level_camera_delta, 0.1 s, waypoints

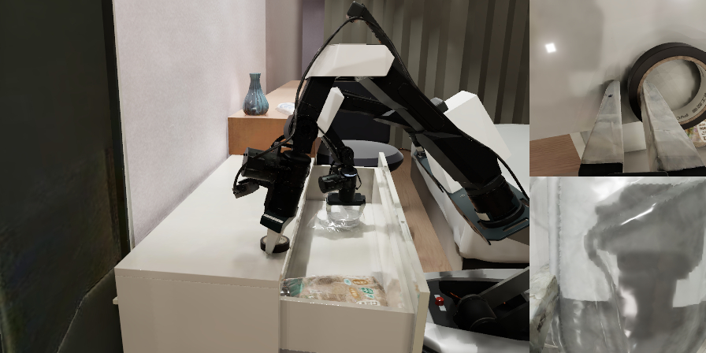R 280 592 1571, 3 90 43, 100 0 -7, 100. L 10 401 883, -25 96 10, 36 0 93, 16. Camera 699, 0 28 96, 100 1 0

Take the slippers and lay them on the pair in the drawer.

R500461500500500500501 L500499499500501500484
